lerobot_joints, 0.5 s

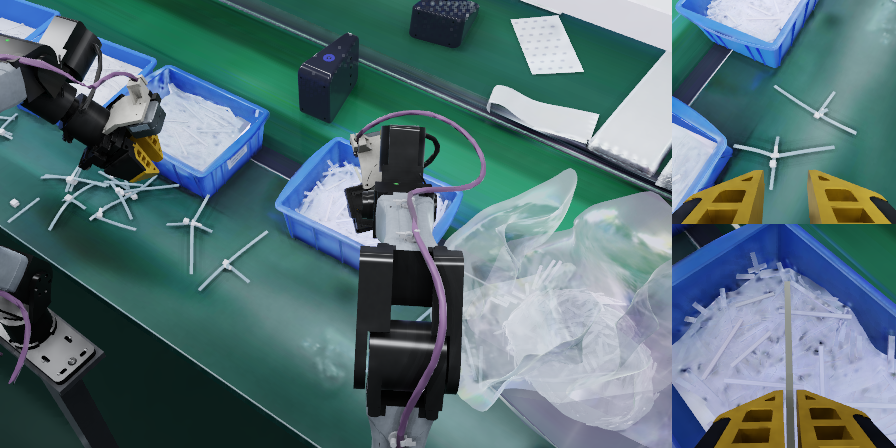R joints 33 116 85 -16 -12 -15, 430 16 105, 45 54 -71, 80 -60 4, 3. L joints 17 66 55 -62 41 68, 244 270 179, 41 -56 -72, -84 -54 -5, 20. Camera -191 -387 932, 51 39 -77, 60 -80 0
{"right_j1.pos": 33.3, "right_j2.pos": 115.8, "right_j3.pos": 85.1, "right_j4.pos": -15.7, "right_j5.pos": -12.0, "right_j6.pos": -15.5, "right_grip.pos": 3, "left_j1.pos": 16.7, "left_j2.pos": 65.5, "left_j3.pos": 55.4, "left_j4.pos": -62.2, "left_j5.pos": 40.8, "left_j6.pos": 68.3, "left_grip.pos": 21}

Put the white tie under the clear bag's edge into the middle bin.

{"right_j1.pos": 33.5, "right_j2.pos": 118.1, "right_j3.pos": 85.1, "right_j4.pos": -16.1, "right_j5.pos": -13.8, "right_j6.pos": -14.5, "right_grip.pos": 0, "left_j1.pos": 17.2, "left_j2.pos": 66.8, "left_j3.pos": 55.6, "left_j4.pos": -63.8, "left_j5.pos": 45.9, "left_j6.pos": 69.3, "left_grip.pos": 21}
